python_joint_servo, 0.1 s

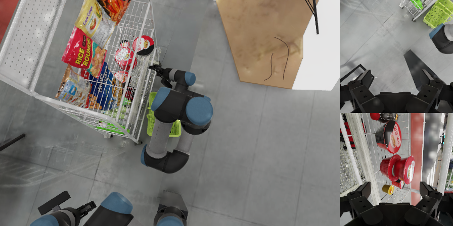R joints -276 124 -124 -99 -32 -171, 314 -555 -309, 84 -17 -52, 52 -7 85, 85. L joints -205 -117 115 -89 -90 18, 330 246 296, 0 0 -100, -68 -74 0, 85. Camera 61 18 1297, 5 -20 -98, -97 -25 0
right.servo_j([-4.814, 2.164, -2.168, -1.728, -0.555, -2.983])
right.gripper.move(0.085)
left.servo_j([-3.575, -2.036, 2.015, -1.551, -1.571, 0.312])
left.gripper.move(0.085)

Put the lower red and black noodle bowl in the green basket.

right.servo_j([-4.667, 2.114, -1.954, -1.949, -0.550, -2.901])
